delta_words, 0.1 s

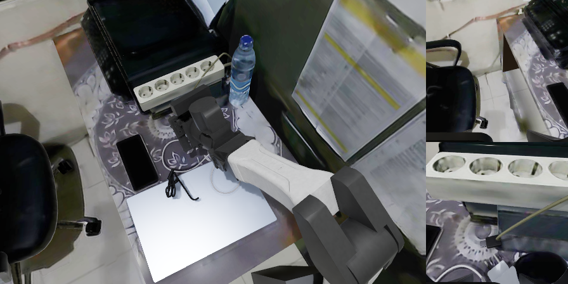R -61 648 334, -49 57 66, 81 2 58, 62. L -423 459 105, -19 63 76, 97 1 23, 74. Camera 699, 0 91 42, 100 0 0

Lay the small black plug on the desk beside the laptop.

R left 6 up 7 away 6 tipaway 2 close 1 L tipaway 0
